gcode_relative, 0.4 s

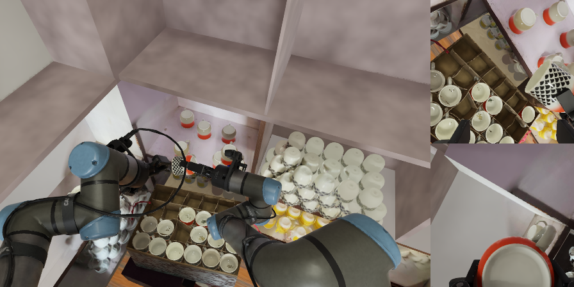R 545 229 229, 16 98 -15, 47 -21 -85, 68. L 438 281 283, 46 -12 -88, 68 -59 44, 87. Camera 80 -20 1002, 59 19 -78, 30 -95 0

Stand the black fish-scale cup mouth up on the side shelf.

T1 G91 G1 X-21.1 Y-10.7 Z26.2 A15.2 B4.3 C-0.3 S43.3
T2 G91 G1 X5.0 Y-21.7 Z26.2 A-2.2 B2.1 C5.7 S87.5
